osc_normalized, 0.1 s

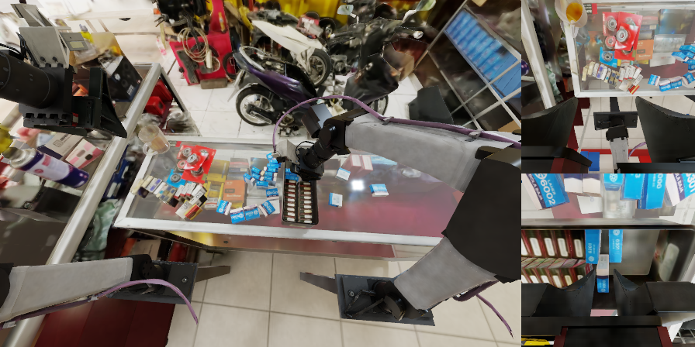R 326 -116 38, 0 36 -93, 100 -4 -2, 27. L 274 353 300, 47 -2 -88, -1 -100 1, 87. Camera 53 5 550, 47 5 -88, 6 -100 -2

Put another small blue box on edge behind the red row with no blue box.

[0.015, 0.007, 0.094, 0.026, -0.061, 0.000, 0.37, 0.000, 0.000, 0.000, 0.000, 0.000, 0.000, -1.00]
